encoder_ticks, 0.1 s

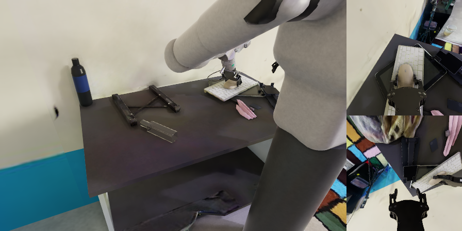R joints 99 76 -122 -114 -34 -16 48, 384 -321 116, 32 4 -95, 38 91 17, 69. L joints -57 5 79 -63 -48 43 -6, 506 -152 43, 35 -52 -78, -88 -46 -10, 55. Camera -260 491 472, 77 -33 -55, -39 -92 0
3173,2911,656,750,1665,1867,2594,69,1394,2106,2946,1336,1503,2533,1980,55

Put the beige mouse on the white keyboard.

3173,2911,656,750,1665,1867,2594,70,1395,2106,2947,1336,1504,2534,1981,39
